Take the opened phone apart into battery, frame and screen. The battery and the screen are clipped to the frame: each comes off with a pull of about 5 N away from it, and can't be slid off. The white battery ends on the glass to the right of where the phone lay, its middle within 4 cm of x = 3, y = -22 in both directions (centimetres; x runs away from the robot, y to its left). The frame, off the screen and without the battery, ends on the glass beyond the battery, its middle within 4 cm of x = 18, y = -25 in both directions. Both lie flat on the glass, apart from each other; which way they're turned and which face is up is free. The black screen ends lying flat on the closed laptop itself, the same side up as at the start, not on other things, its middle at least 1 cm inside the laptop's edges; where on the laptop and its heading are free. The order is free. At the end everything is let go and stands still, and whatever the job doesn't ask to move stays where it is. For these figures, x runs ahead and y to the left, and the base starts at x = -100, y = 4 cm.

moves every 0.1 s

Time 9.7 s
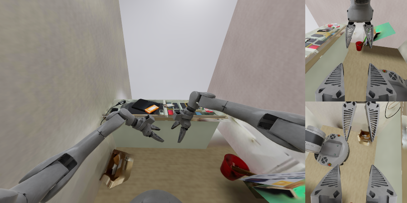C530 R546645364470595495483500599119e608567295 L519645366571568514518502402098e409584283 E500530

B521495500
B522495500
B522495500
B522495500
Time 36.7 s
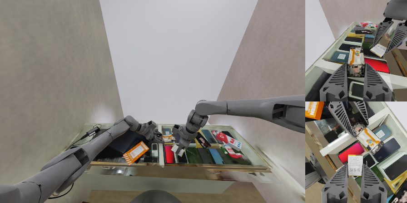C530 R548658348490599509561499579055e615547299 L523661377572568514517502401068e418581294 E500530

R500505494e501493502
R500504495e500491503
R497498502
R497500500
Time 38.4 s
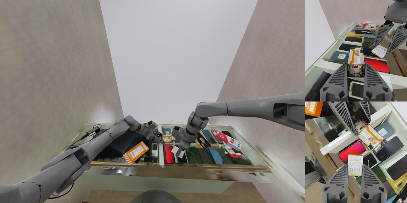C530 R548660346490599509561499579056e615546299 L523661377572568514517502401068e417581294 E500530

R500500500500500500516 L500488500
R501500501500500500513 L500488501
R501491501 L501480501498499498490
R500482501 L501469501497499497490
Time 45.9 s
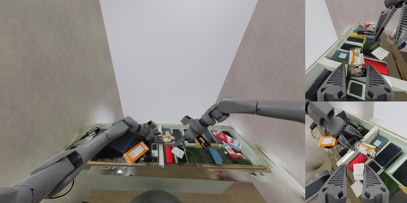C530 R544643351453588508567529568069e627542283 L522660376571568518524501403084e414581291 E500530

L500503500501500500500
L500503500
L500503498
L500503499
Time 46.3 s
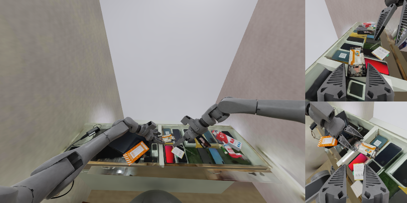C530 R544643351453588508567529568069e627542283 L522660376571568519524502403084e414581291 E500530

L500503499
L499503499
L500503499
L500504499
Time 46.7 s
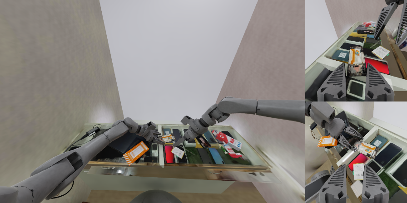C530 R544643351453588508567529568069e627542283 L521661376571568519524502403084e414581291 E500530

L500504500
L500503499
L500500500
hold
L500499500
L499499499
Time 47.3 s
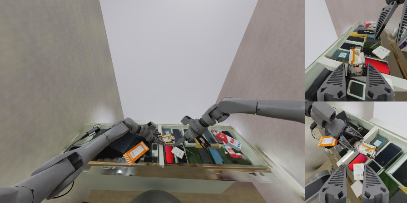C530 R544643351453588508567529568069e627542283 L522661376571568519524502403085e414581291 E500530

hold
hold
L500499499500500500460
L500499498499500500460
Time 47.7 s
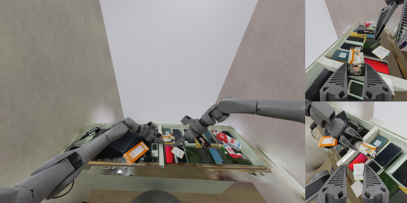C530 R544643351453588508567529568069e627542283 L522661376571568519524502403068e414581291 E500530

L500500498499499500460
L500500498500500500460
L501500499500500500460
L501500499
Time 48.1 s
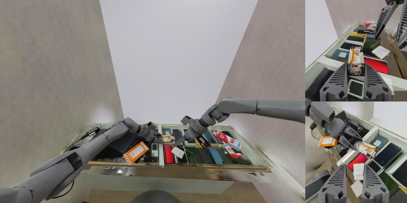C530 R544643351453588508567529568069e627542283 L521661376570568519525502403068e414581291 E500530

hold
hold
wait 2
R499499501500501502500 L500495500
R499497502500502504500 L500489500
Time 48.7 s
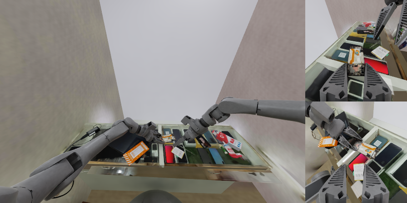C530 R543642351452587509567530568069e627543283 L521660375570569519525502403068e413581290 E500530

R499497502500502503500 L500488501
R499498503500502503500 L500487500499500499490
R498497503499502504500 L500484500498500498490
R498496503499502505500 L500483501498499498490
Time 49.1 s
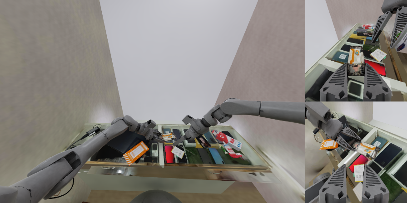C530 R543641352448585509567534566069e628543281 L521655375571568518525500403068e412580290 E500530

R498495503499502505500 L499483501498499498490
R498496503500502505500 L500486501
R498495504500503506500 L499486500496499495490
R498494505499504508500 L500483499493498492490
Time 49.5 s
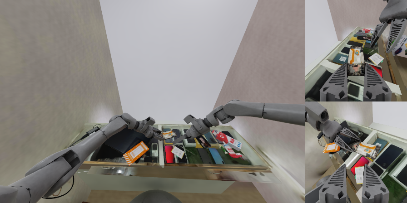C530 R543639354442581511567539564069e629544279 L521649375574565517527494404068e411579290 E500530

R498494505499504509500 L498485500491497491490
R498496503499503506500 L499492499494498494490
R497494504499504508500 L498491498492497493490
R495490506498505512500 L499485496488496489490
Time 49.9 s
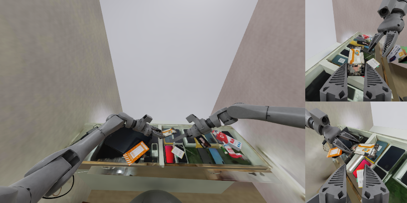C530 R542636356434574513565548560069e630545276 L521643375581557513529480407068e411579290 E500530

R496490507498506514500 L498483497486495487490
R496490507498507514500 L498484497486495486490
R497491506498507514500 L498484497486495486490
R497492506498507513500 L498484496486495487490
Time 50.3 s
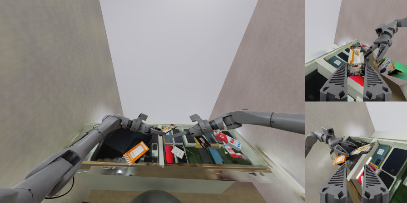C530 R540631359422560518559561553069e630547273 L520636374590543510530457415068e411581289 E500530

R497492507498506513500 L499483496486495487490
R497491507498506514500 L499483496486495486490
R497492507498506514500 L499483496486495486490
R496492506498506513500 L499483496485495486490
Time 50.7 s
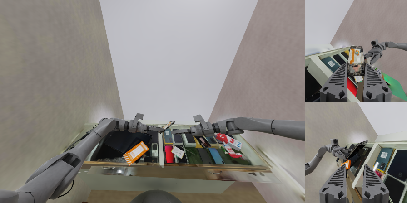C530 R540627363414544525550572547069e630550271 L519628373596527510525436427068e412583287 E500530

R495492506498506513500 L499483496485495486490
R495491506498507514500 L498483497486495487490
R495492506498507514500 L498483496486495487490e499504493
R495492505498506514500 L499484497486495486490e499505492
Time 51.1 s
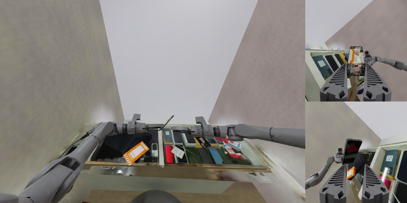C530 R538622366409527532539582542069e630554270 L519620372599510513515419443068e412585284 E500530

R493491505498506514500 L496487498486495487490
R492490506498506513500 L497485498486495487490
R491489505498506513500 L499486497487496488490
R490488506498506514500 L500489496489496490490
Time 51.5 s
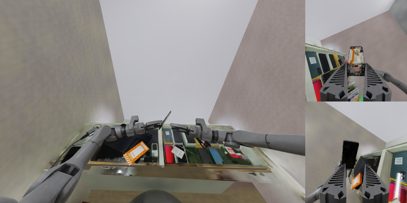C530 R536617369409511540527589537069e629557270 L517613372598496520504409460068e413589280 E500530

R490490504498504511500 L500493497493497493490
R492493503499503508500 L501497496496499496490
R493492504499503507500 L500497499497500497490
R493493503499503506500 L500496500497499497490
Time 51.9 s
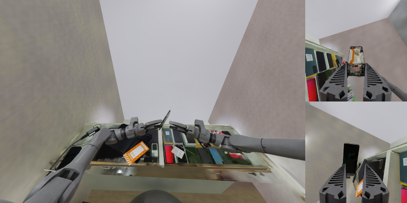C530 R533614370410501544518592534069e627560271 L517612371597491522500406465068e414591277 E500530

R494494502499502505500 L500496501498499498490
R495494502500501505500 L500498499
R496494502500501505500
R496495503499502504500
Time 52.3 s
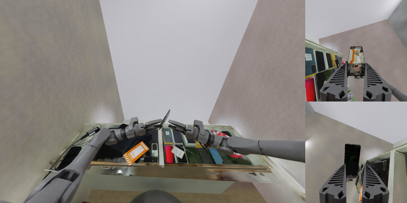C530 R532612371411496546513593534069e627562271 L517612371597491522499406467068e414592276 E500530

R496495503499502504500 Le496496503
R496495502500502504500 Le496495503
R497496502500502503500 L498501503
R497496502500501503500 L500498502
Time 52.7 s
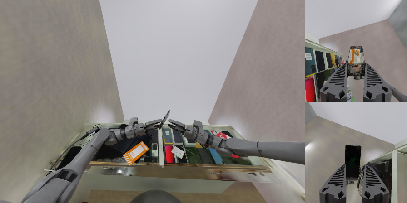C530 R531611371413493548510594533069e626562271 L517611371597491522498406467068e413591276 E500530

R497496502500501503500
R497497502
R498497502499501502500
R498496502
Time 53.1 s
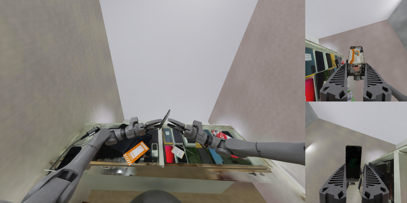C530 R530610372413491549508594533069e626563271 L517611371597490522498406467068e413591277 E500530

R498497501500501502500
R498497502500501503500
R498497502500501503500
R498497502
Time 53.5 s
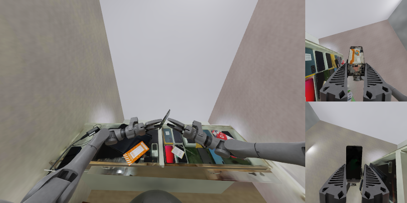C530 R530609372414489550506594533069e626564271 L517611371597490523498406467068e413591277 E500530

R498497502499501502500
R498496502499501503500 Le497496503
R498497502 Le497496503
R498497502500501502500 L498502502
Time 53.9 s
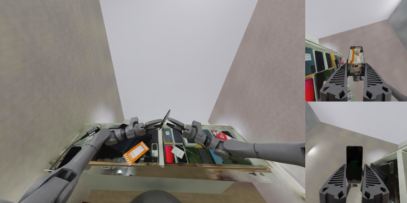C530 R529609372415487550505595532069e626564271 L517611371597490522499406467068e412590277 E500530

R498497503
R498498501
R499498501
hold
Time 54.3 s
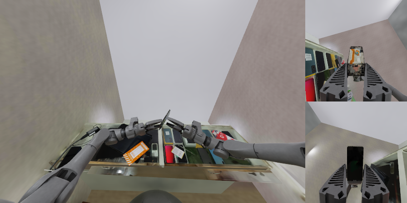C530 R529608372415487551504595532069e625564271 L517612371597491522499406467068e412590277 E500530

R499499501
hold
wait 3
R499499501500500501491
R499499502500500501491
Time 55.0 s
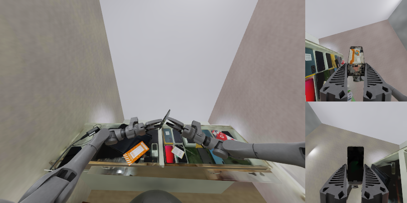C530 R528608373415486551503595532063e625565271 L517611371597491522499406467068e412590277 E500530

R499500502500501501486
R499500502500501501492
hold
R499499502
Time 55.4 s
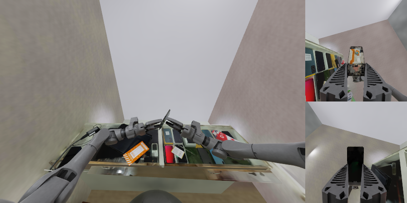C530 R528607373416485552502595532051e625565272 L517611371597491522499406467068e412590277 E500530

R499499503
R499499503
R499499503
R499500503
R499500502
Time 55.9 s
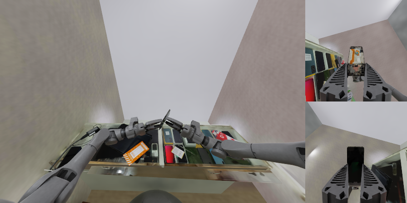C530 R527607374416485552502595532051e625565272 L517611371597491522499406467068e412590277 E500530

R499499503
R499499503
R499499503
R499499503
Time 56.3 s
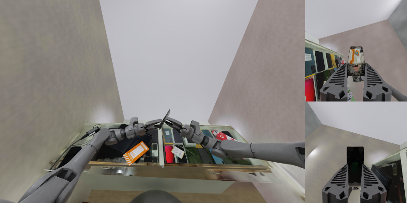C530 R527607374416485552502595532051e624566272 L517611371597491522499406467068e412590277 E500530

R499499503
R499499503
R499499503
R499499503
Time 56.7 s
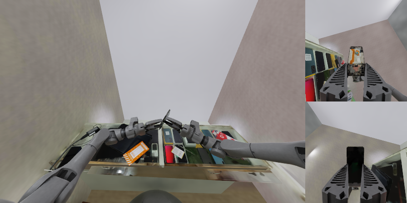C530 R526607374416485552502595532051e624566273 L517611371597491523499406467068e412590277 E500530

R498499503
R500500500
R500500500
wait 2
R500500500500499500523
R501500501500499499523
R500500500500499499513
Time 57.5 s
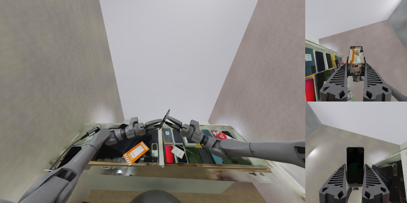C530 R526607375416485552502595532071e624566273 L517611371597491523499406467068e412590277 E500530

hold
R498501500
R498500501
R498500501
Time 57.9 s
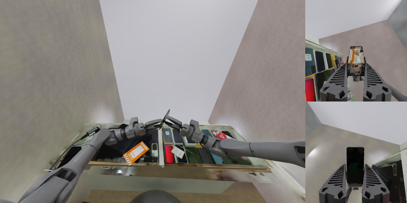C530 R526607375415485551503595532072e624565273 L517611371597491523499406467068e412590277 E500530

R497500501
R498500501
hold
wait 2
R499499501500500500493
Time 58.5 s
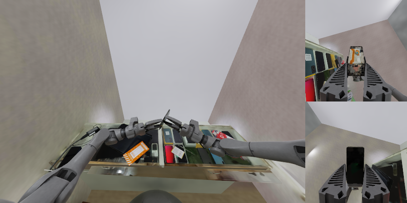C530 R526607375415485551503595532071e624565273 L517611371597491523499406467068e412590277 E500530

R499500501500500500493
R499500501500500500485
R499500501500500500485
R499500501500500500485
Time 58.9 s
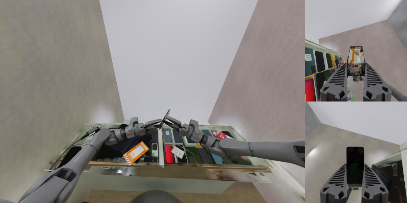C530 R525607375415485551503595532065e624565273 L517611371597490523499406467068e412590277 E500530

R499500501500500500493
R501500499500500500493
R503501498500500500493
R506501496
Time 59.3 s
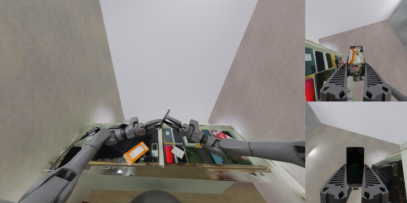C530 R526607375415485551503595532064e624565273 L517611371597490522498406467068e412590277 E500530

R509502495
R512503493
R515503492 L499501501
R516504492 L499501501
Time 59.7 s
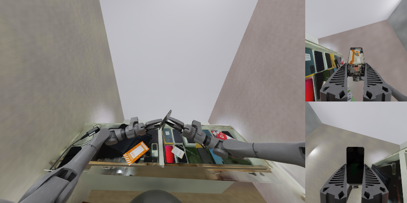C530 R530607373415485551503595532064e625564271 L517611371597490522498406467067e412590277 E500530

R513504493 L499502501
R512506491 L500504502501500501490
R513505490 L500507502503501503490
R515505489 L500507503504501504490
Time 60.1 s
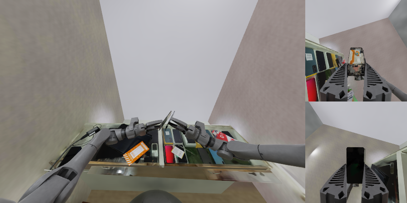C530 R534607370415485551503594533064e627563269 L518613371597492521500406465067e412589278 E500530

R515505489 L500506505504500504490
R512505491 L500506504503500503490
R512505491 L501508503504501504490
R513504490 L501510504505501506490
